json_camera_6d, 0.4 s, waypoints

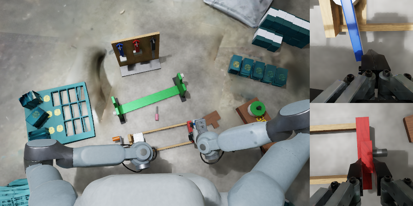R 198 152 1254, -5 -2 100, 98 -21 5, 14. L -50 270 1226, 1 26 97, 98 -21 4, 0. Camera 1329, 0 -23 -97
{"right": {"position": [0.198, 0.152, 1.254], "rotation": [-0.211, -0.977, -0.035, 0.976, -0.212, 0.047], "gripper": 0.014}, "left": {"position": [-0.050, 0.270, 1.226], "rotation": [-0.217, -0.943, 0.253, 0.976, -0.213, 0.042], "gripper": 0.000}}

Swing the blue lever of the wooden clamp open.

{"right": {"position": [0.198, 0.152, 1.254], "rotation": [-0.209, -0.977, -0.039, 0.976, -0.211, 0.045], "gripper": 0.000}, "left": {"position": [-0.078, 0.280, 1.224], "rotation": [-0.217, -0.943, 0.252, 0.976, -0.214, 0.040], "gripper": 0.000}}
